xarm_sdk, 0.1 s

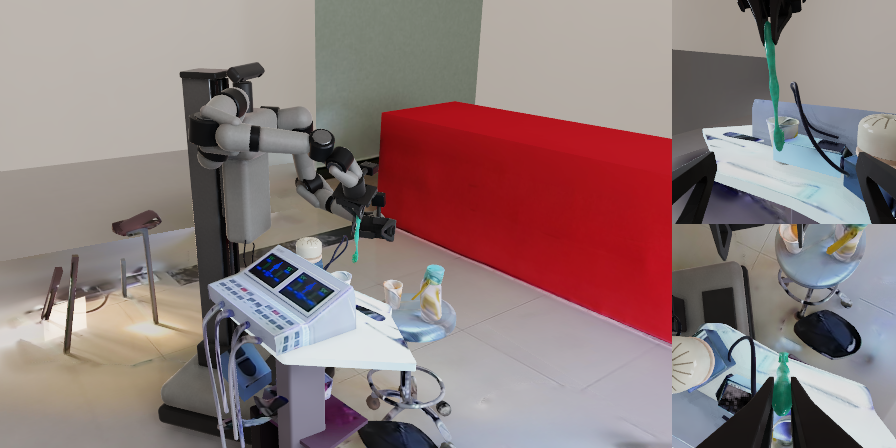R 432 -221 432, -3 49 -87, 99 -13 -10, 10. L 413 -70 331, -1 -97 24, -100 1 0, 89. Camera 901 -1722 979, -31 89 -34, 94 33 0
right.set_servo_cartesian([432.2, -221.3, 432.4, -173.2, -29.0, 79.4])
right.set_gripper_position(96)
left.set_servo_cartesian([413.0, -69.9, 331.5, 0.0, -76.0, 89.2])
left.set_gripper_position(839)

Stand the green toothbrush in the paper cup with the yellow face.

right.set_servo_cartesian([437.4, -271.2, 452.0, -171.8, -25.2, 74.8])
right.set_gripper_position(0)
left.set_servo_cartesian([413.2, -63.9, 329.5, -0.2, -76.1, 89.7])
left.set_gripper_position(850)
